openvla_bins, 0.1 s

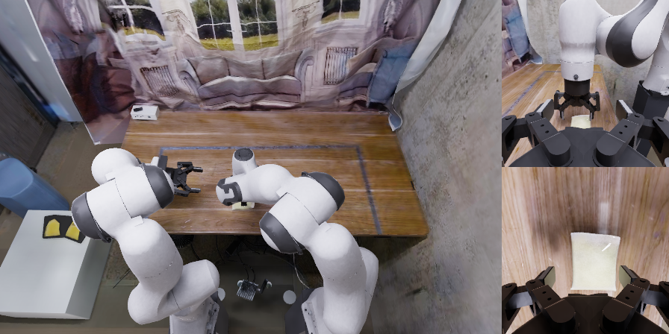R -31 128 1317, -1 53 85, 1 85 -53, 85. L -201 52 1153, 98 11 17, 0 83 -55, 85. Camera 1229, 0 -55 -84

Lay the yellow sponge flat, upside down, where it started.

128 127 126 127 129 128 254 128 128 128 128 128 128 255
